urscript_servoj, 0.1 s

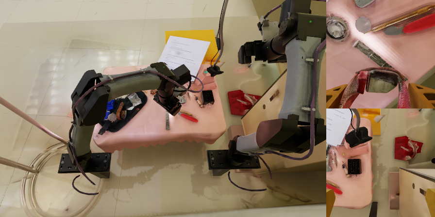R joints -12 78 99 -84 -5 -12, 276 -354 319, 46 0 -89, 1 -100 1, 93. L joints -58 119 96 -63 1 -13, 216 -44 85, 3 -8 -100, -71 -70 3, 56. Camera -187 -27 835, 47 1 -88, -2 -100 -2
servoj([-0.2066, 1.3591, 1.7232, -1.4652, -0.0920, -0.2023]) # right
rq_move(0) # right
servoj([-1.0192, 2.0725, 1.6785, -1.0943, 0.0158, -0.2255]) # left
rq_move(102) # left

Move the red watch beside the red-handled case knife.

servoj([-1.1490, 2.1563, 1.7601, -1.0761, -0.0518, -0.4972]) # left
rq_move(117) # left
